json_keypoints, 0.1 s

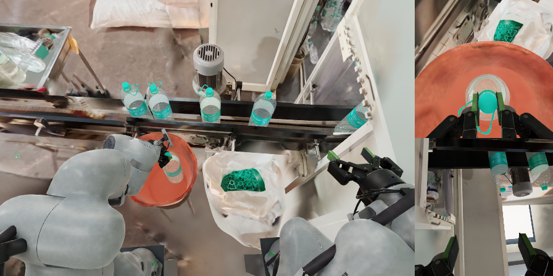R 245 -358 536, 84 3 -54, -2 100 2, 87. L 447 180 110, 22 -44 -87, -90 -44 -1, 27. Camera 24 25 1115, 45 -3 -89, -6 -100 0
{"right": {"points": [144.4, -361.4, 601.7, 246.3, -411.3, 535.3, 243.7, -304.2, 537.3]}, "left": {"points": [419.8, 232.5, 214.3, 425.5, 169.5, 109.6, 468.1, 190.6, 110.0]}}

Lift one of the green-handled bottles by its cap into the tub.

{"left": {"points": [417.5, 231.6, 216.7, 435.4, 173.5, 112.8, 453.4, 182.4, 112.8]}}
